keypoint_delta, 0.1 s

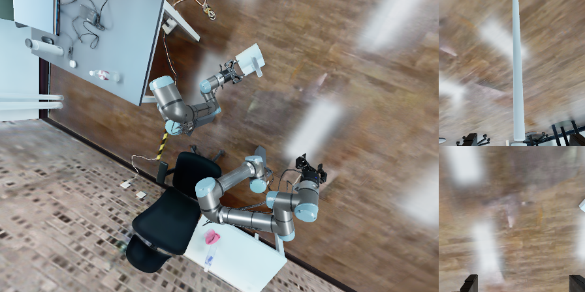R 257 850 -279, 24 88 42, -86 -1 51, 88. L -159 1198 225, 69 57 45, -44 -15 88, 88. Camera 1959, -25 93 -27, 97 26 0

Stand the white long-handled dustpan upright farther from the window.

L524521516502501494497499508
